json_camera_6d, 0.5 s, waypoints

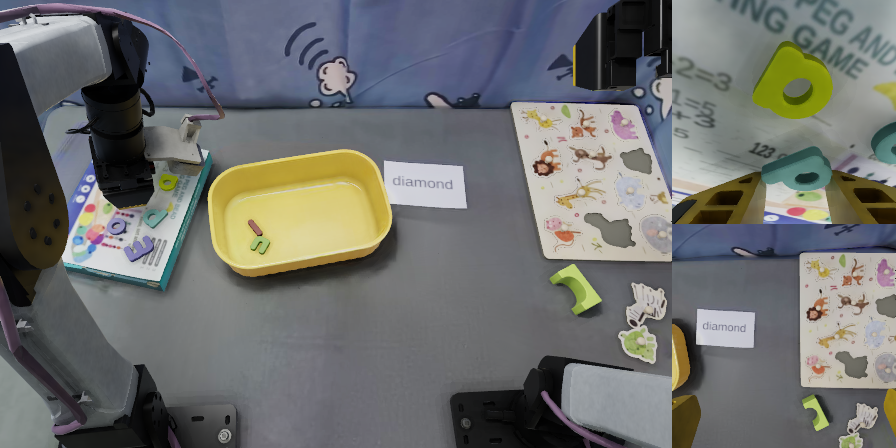R 280 -139 428, -5 -3 100, 100 -2 5, 94. L -287 -50 654, -25 52 82, 36 83 -42, 31. Camera 625, 3 -44 -90
{"right": {"position": [0.280, -0.139, 0.428], "rotation": [-0.017, -0.999, -0.034, 0.999, -0.019, 0.049], "gripper": 0.094}, "left": {"position": [-0.287, -0.050, 0.654], "rotation": [0.897, -0.192, 0.398, 0.363, 0.833, -0.417], "gripper": 0.031}}

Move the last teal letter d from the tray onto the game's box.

{"right": {"position": [0.280, -0.139, 0.428], "rotation": [-0.017, -0.999, -0.033, 0.999, -0.019, 0.048], "gripper": 0.094}, "left": {"position": [-0.291, -0.052, 0.655], "rotation": [0.900, -0.192, 0.392, 0.356, 0.842, -0.406], "gripper": 0.014}}
